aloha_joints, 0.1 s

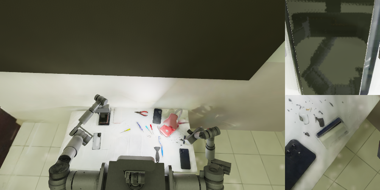R joints 128 -59 -88 -120 43 135 -20, 379 -414 197, 32 3 -95, 62 -77 18, 80. L joints -136 -83 132 -57 -33 92 -32, 624 362 51, 0 1 -100, 5 -100 -1, 80. Camera -80 -19 1435, 57 0 -82, 3 -100 2
[-2.377, -1.449, 2.299, -0.996, -0.570, 1.606, -0.564, 1.00, 2.236, -1.034, -1.534, -2.086, 0.757, 2.351, -0.352, 1.00]

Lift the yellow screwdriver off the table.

[-2.381, -1.441, 2.293, -1.030, -0.574, 1.629, -0.578, 1.00, 2.236, -1.034, -1.534, -2.086, 0.757, 2.351, -0.352, 1.00]
